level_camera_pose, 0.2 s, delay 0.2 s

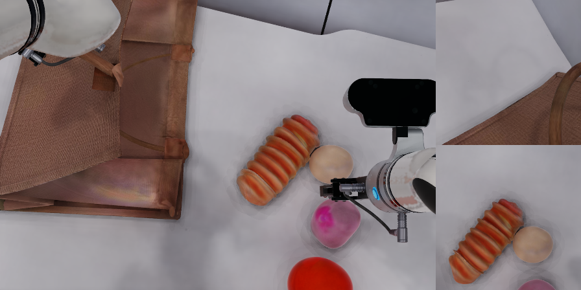R 174 863 265, -8 96 26, 100 7 5, 53. L -202 767 434, -25 89 38, 57 -18 80, 6. Camera 989, 0 94 35, 100 0 0
R543716316492596526600507505053 L450692358475589538557482580006

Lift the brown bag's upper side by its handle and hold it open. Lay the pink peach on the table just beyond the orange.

R546715317489595529597504524054 L450692358475589538557482580000
